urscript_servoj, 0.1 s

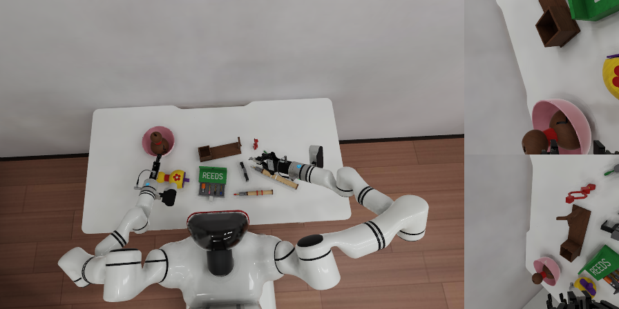R joints 22 46 -149 -103 7 -24 178, 338 -154 253, 41 74 -53, -67 -14 -73, 11. L joints 1 -88 138 104 29 -39 25, 396 265 121, 82 -4 -57, -53 32 -78, 50. Camera 42 -31 1300, 30 -2 -95, -6 -100 0
servoj([0.3888, 0.8017, -2.5978, -1.8014, 0.1170, -0.4197, 3.1022]) # right
rq_move(211) # right
servoj([0.0247, -1.5432, 2.4006, 1.8142, 0.5043, -0.6844, 0.4373]) # left
rq_move(50) # left

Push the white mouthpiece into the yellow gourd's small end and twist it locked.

rq_move(255) # right
servoj([0.0748, -1.4963, 2.4159, 1.8652, 0.4618, -0.6494, 0.4159]) # left
rq_move(52) # left
